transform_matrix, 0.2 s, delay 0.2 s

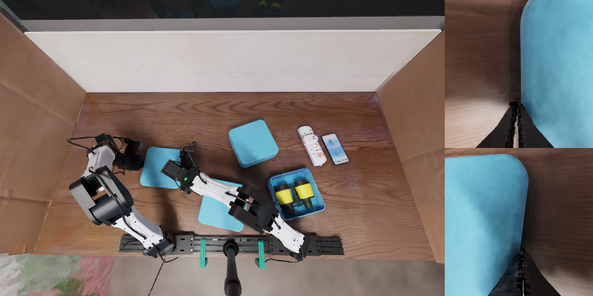R 315 212 26, 47 26 -84, 7 -96 -26, 0. L 336 412 27, 15 -24 -96, -13 -97 22, 0. Camera 65 28 898, 38 1 -93, 0 -100 -1
right matrix: 0.879 0.069 0.471 0.315 -0.062 -0.964 0.258 0.212 0.472 -0.256 -0.843 0.026; gripper: 0.000
left matrix: 0.980 -0.129 0.148 0.336 -0.092 -0.967 -0.237 0.412 0.174 0.219 -0.960 0.027; gripper: 0.000

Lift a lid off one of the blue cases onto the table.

right matrix: 0.873 0.107 0.475 0.317 -0.064 -0.941 0.331 0.237 0.483 -0.320 -0.815 0.037
left matrix: 0.975 -0.152 0.162 0.339 -0.092 -0.940 -0.328 0.390 0.202 0.305 -0.931 0.017
